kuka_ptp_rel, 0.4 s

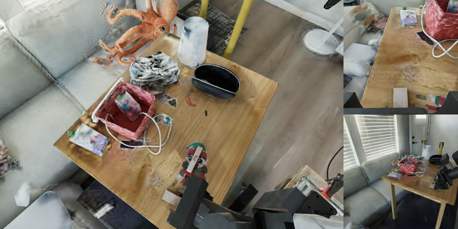R joints 47 81 23 21 20 15, 255 204 15, 77 31 -56, 38 -93 0, 46. Camera 255 230 545, 34 -30 -89, -65 -76 1

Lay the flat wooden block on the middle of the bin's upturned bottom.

PTP_REL {A1 -0.19, A2 0.13, A3 0.08, A4 0.03, A5 -0.29, A6 -0.16}
GRIP(39.4)
